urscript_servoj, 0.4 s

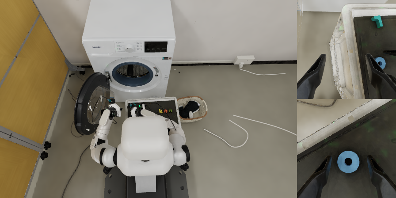R joints -46 -5 75 32 57 3 44, 330 75 493, 27 52 -81, 89 -46 0, 38. L joints -17 32 -20 -4 -49 18 66, 344 171 563, 64 -25 -73, -10 -96 24, 40. Camera -132 -11 1608, 46 -2 -89, -3 -100 1
servoj([-0.8039, -0.0831, 1.3092, 0.5510, 0.9932, 0.0573, 0.7631]) # right
rq_move(19) # right
servoj([-0.2962, 0.5503, -0.3475, -0.0632, -0.8479, 0.3166, 1.1447]) # left
rq_move(6) # left

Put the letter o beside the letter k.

servoj([-0.7891, -0.0730, 1.3190, 0.5805, 0.9838, 0.0684, 0.7378]) # right
rq_move(16) # right
